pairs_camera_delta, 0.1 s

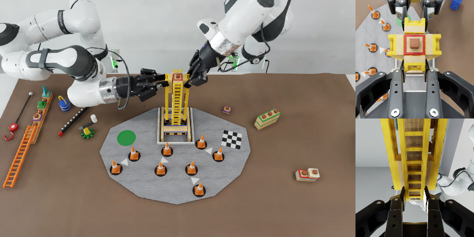R -43 -128 852, 97 -15 -19, -1 -81 59, 31. L 34 -126 858, -52 52 68, -2 -81 59, 32. Camera 890, 3 -59 -81

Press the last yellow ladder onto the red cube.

R: position x=+15 y=+2 z=-1 rotation rx=+0.0 ry=+0.1 rz=-1.8 grip=-31 | L: position x=-12 y=+1 z=-1 rotation rx=+0.2 ry=-0.3 rz=+0.0 grip=-31
